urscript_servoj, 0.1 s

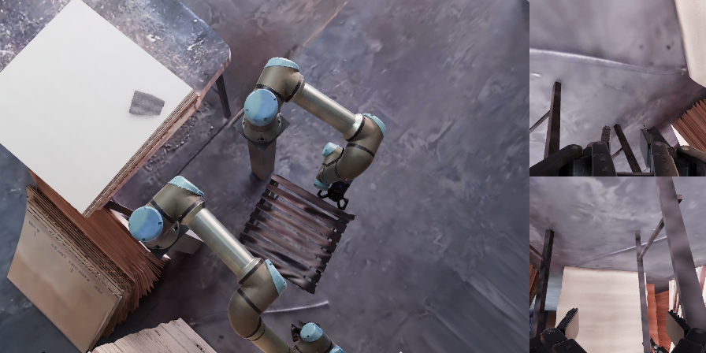R joints -73 22 78 -180 -156 102, -412 -292 -510, -20 89 -41, -98 -22 -1, 88. L joints -92 3 40 -103 -96 -149, -659 197 -413, 51 9 -86, 42 84 33, 34. Camera -397 125 1797, 13 -14 -98, -73 -68 0
servoj([-1.2741, 0.3923, 1.3598, -3.1454, -2.7179, 1.7721]) # right
rq_move(0) # right
servoj([-1.6023, 0.0580, 0.7029, -1.8056, -1.6723, -2.5997]) # left
rq_move(157) # left

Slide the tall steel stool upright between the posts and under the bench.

servoj([-1.4501, 0.1497, 0.4990, -1.6606, -1.6169, -2.5060]) # left
rq_move(158) # left
